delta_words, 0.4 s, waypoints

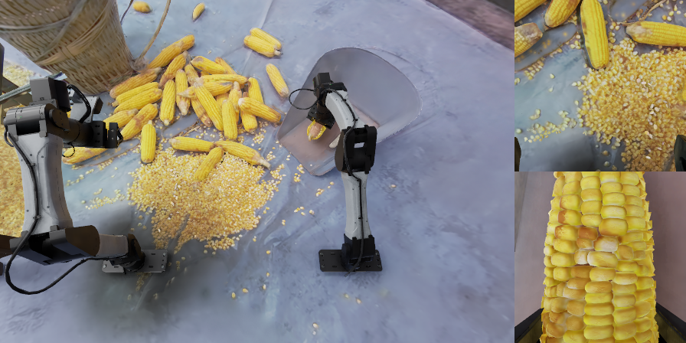R 276 918 710, 14 96 24, 84 1 -54, 59. L -424 651 443, 1 89 46, 100 -1 0, 97. Camera 972, 1 89 46, 100 -1 0

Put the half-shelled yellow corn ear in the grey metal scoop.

R right 13 down 12 away 12 tipaway 2 tipright 2 close 6 L right 0 tipaway 0 open 1
